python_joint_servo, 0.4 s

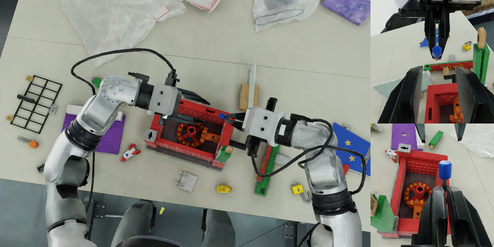R joints -59 -63 28 3 41 20 65, 324 -78 198, 20 86 -47, 97 -10 23, 3. L joints -68 41 -29 15 -36 14 -69, 323 -17 219, -2 -96 -27, -97 8 -25, 30. Camera 141 -16 837, 24 4 -97, 17 -98 0
right.servo_j([-1.033, -1.100, 0.480, 0.057, 0.723, 0.346, 1.141])
right.gripper.move(0.003)
left.servo_j([-1.195, 0.720, -0.504, 0.254, -0.635, 0.246, -1.204])
left.gripper.move(0.030)

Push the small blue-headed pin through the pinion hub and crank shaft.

right.gripper.move(0.000)
left.servo_j([-1.214, 0.680, -0.522, 0.263, -0.620, 0.251, -1.181])
left.gripper.move(0.025)
